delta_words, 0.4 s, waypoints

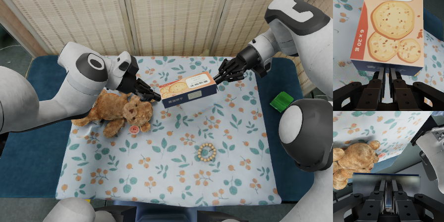R 187 629 396, -80 42 -43, 24 -44 -87, 7. L -42 651 338, 77 63 -11, 26 -46 -85, 7. Camera 868, 0 92 39, 100 1 0

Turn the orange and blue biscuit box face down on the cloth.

R left 67 up 19 near 49 tipnear 28 cw 11 tipleft 3 open 1 L left 25 up 37 near 12 tipnear 21 ccw 5 tipright 22 open 1
